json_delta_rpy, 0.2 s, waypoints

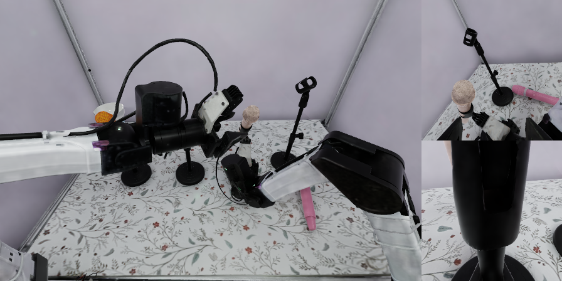R 418 -99 70, 96 -17 -23, -17 -98 2, 15. L 270 -38 323, 50 -85 -19, -84 -42 -34, 61. Camera -91 9 579, 77 2 -64, 2 -100 -1

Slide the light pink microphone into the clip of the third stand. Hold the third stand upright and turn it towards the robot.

{"right": {"position": {"x": -0.7, "y": -8.3, "z": -2.3}, "rotation": {"roll": 0.6, "pitch": -2.6, "yaw": -3.0}, "grip": 0.59}, "left": {"position": {"x": 0.0, "y": 0.0, "z": 0.1}, "rotation": {"roll": 0.0, "pitch": 0.1, "yaw": -0.1}, "grip": 0.65}}
